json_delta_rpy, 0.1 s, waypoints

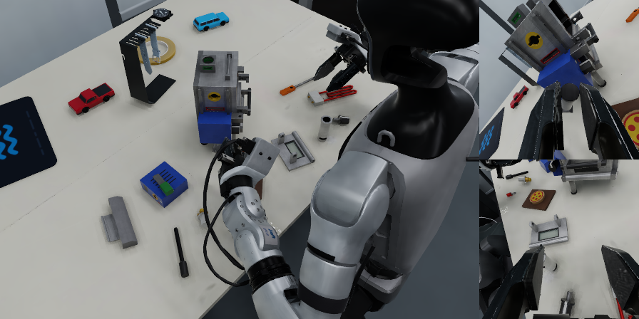R 229 -196 114, 27 80 -53, 82 -48 -31, 54. L 262 74 118, 75 -65 -13, -56 -52 -65, 17. Camera -78 437 711, 40 -46 -79, -75 -66 0

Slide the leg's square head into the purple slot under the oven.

{"right": {"position": {"x": 2.6, "y": 43.0, "z": 18.4}, "rotation": {"roll": 11.3, "pitch": 10.7, "yaw": 1.5}, "grip": 0.52}, "left": {"position": {"x": -16.3, "y": -11.9, "z": 0.4}, "rotation": {"roll": 5.8, "pitch": -12.3, "yaw": -5.2}, "grip": 0.00}}
